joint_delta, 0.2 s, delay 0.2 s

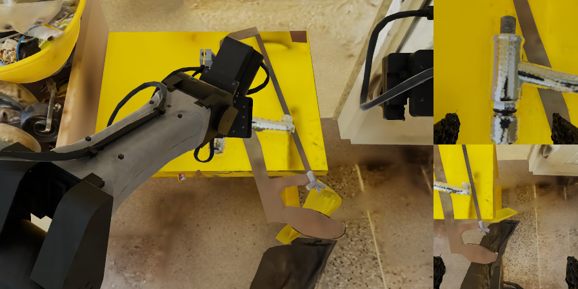R joints -14 77 100 -85 -5 -11, 273 -237 315, 48 -2 -88, -2 -100 1, 94. L joints -31 100 70 -31 -14 -23, 386 9 101, 52 -3 -85, -7 -100 -1, 71. Camera -9 8 709, 49 0 -87, -1 -100 -1

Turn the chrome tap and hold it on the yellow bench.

L507544422632511518499
